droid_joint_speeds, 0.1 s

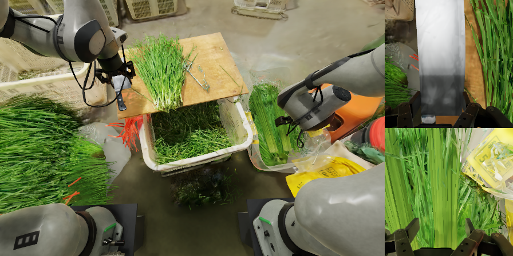R joints -33 47 10 -134 28 187 -56, 426 -503 -132, 13 1 -99, 4 -100 0, 78. L joints 16 22 -20 -127 13 145 -30, 544 261 70, -2 0 -100, 28 -96 0, 68. Camera 59 0 699, 40 -4 -92, -4 -100 2

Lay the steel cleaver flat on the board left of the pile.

[0.00, 0.03, 0.00, 0.03, 0.01, 0.01, -0.01, 0.12, -0.10, 0.13, 0.10, 0.02, 0.03, 0.12, -0.03, 0.68]
